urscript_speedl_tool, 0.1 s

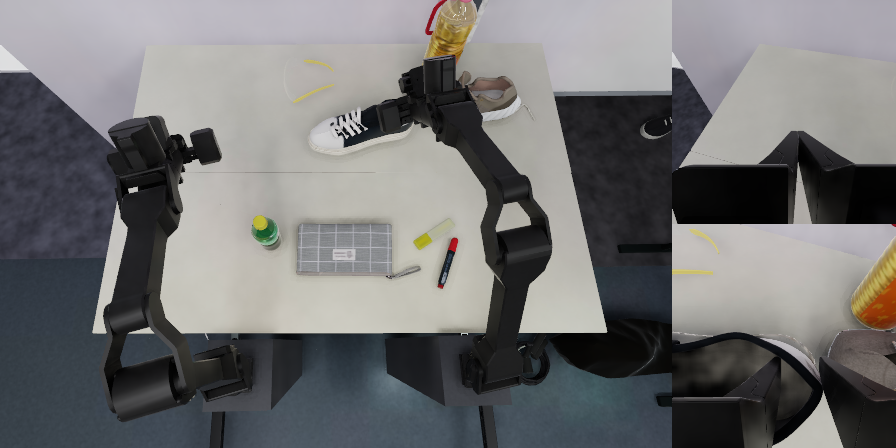R 180 737 533, -16 72 67, 95 -7 31, 21. L -319 651 380, -23 56 80, 96 0 27, 0. Camera 866, 1 95 30, 100 -1 0

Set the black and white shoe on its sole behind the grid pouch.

speedl(in_tool([-0.040, -0.014, 0.031, 0.00, 0.00, 0.00]), a=5) # right
rq_move(255) # right
speedl(in_tool([0.000, 0.000, 0.000, 0.00, 0.00, 0.00]), a=5) # left
rq_move(255) # left
